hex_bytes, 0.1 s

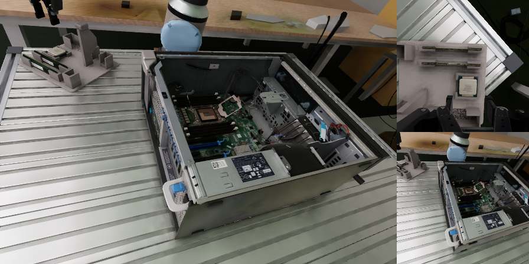R -385 337 680, 0 100 0, -90 0 43, 50. Camera 470, 15 73 67, 98 -20 0

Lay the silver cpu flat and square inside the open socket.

8008008008008008006EA
